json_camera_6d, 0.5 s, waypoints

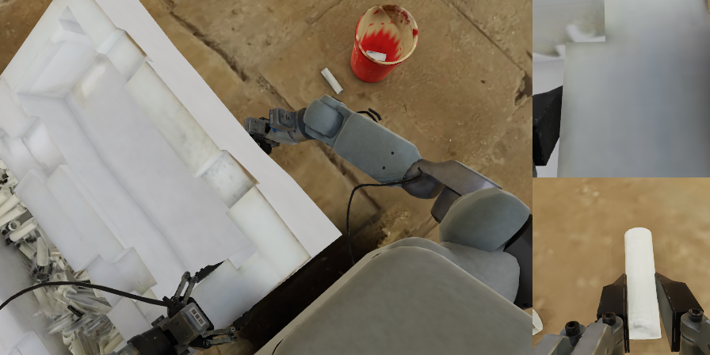R -75 -88 1348, -70 14 70, 2 -97 22, 19. L -42 169 821, 71 -48 52, 62 77 -15, 82. Camera 1331, 0 -22 -98
{"right": {"position": [-0.075, -0.088, 1.348], "rotation": [-0.712, -0.171, -0.681, 0.021, -0.975, 0.223], "gripper": 0.019}, "left": {"position": [-0.042, 0.169, 0.821], "rotation": [0.327, -0.428, -0.843, 0.624, 0.768, -0.148], "gripper": 0.082}}

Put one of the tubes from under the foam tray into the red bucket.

{"right": {"position": [-0.052, -0.107, 1.314], "rotation": [-0.709, -0.166, -0.685, 0.021, -0.976, 0.215], "gripper": 0.000}, "left": {"position": [-0.042, 0.169, 0.821], "rotation": [0.327, -0.428, -0.843, 0.624, 0.767, -0.147], "gripper": 0.071}}
